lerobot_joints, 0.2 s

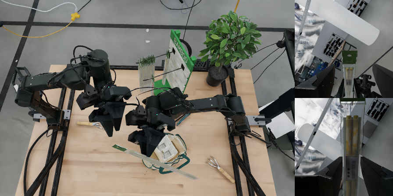R joints 5 119 106 61 -73 107, -203 3 450, -97 12 22, -13 51 -85, 21. L joints 4 90 102 -17 76 62, -146 97 493, -96 -29 -2, -14 51 -85, 45. Camera -292 1 1032, 42 1 -91, 3 -100 0
{"right_j1.pos": 4.8, "right_j2.pos": 118.7, "right_j3.pos": 105.7, "right_j4.pos": 60.9, "right_j5.pos": -73.0, "right_j6.pos": 107.1, "right_grip.pos": 26, "left_j1.pos": 3.8, "left_j2.pos": 90.1, "left_j3.pos": 102.4, "left_j4.pos": -17.0, "left_j5.pos": 76.4, "left_j6.pos": 62.4, "left_grip.pos": 56}

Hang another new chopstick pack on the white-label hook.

{"right_j1.pos": 4.8, "right_j2.pos": 119.4, "right_j3.pos": 106.8, "right_j4.pos": 61.1, "right_j5.pos": -73.6, "right_j6.pos": 109.3, "right_grip.pos": 12, "left_j1.pos": 3.3, "left_j2.pos": 91.2, "left_j3.pos": 104.1, "left_j4.pos": -18.1, "left_j5.pos": 77.3, "left_j6.pos": 64.0, "left_grip.pos": 58}
